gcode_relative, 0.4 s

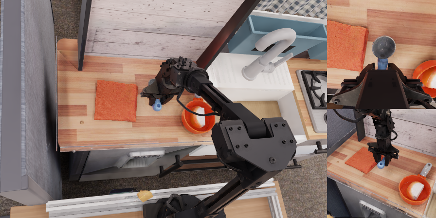R 285 22 53, -1 0 -100, 11 -99 -1, 21. Camera -7 250 700, 36 -33 -87, -10 -94 31

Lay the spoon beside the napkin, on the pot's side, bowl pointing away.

G91 G1 X1.4 Y0.2 Z3.4 A-0.2 B-1.2 C-0.2 S5.2
